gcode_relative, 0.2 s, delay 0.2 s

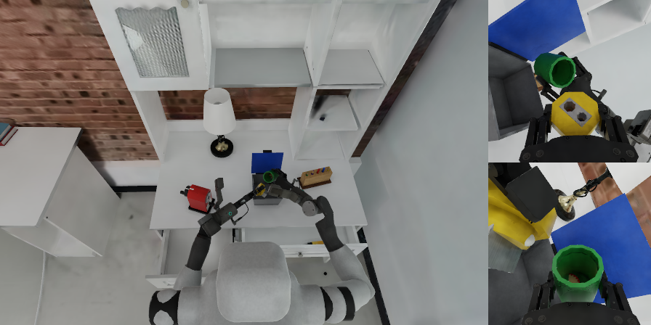R 551 -125 147, 78 55 -31, 54 -32 78, 52. L 466 -60 177, 62 -79 -4, -30 -28 91, 54. Camera -96 25 1195, 57 -2 -82, -2 -100 1

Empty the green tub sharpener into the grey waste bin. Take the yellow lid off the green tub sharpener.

T1 G91 G1 X0.3 Y0.1 Z0.3 A0.0 B0.0 C0.0 S11.5
T2 G91 G1 X3.6 Y20.1 Z6.4 A-5.0 B5.2 C2.7 S13.7
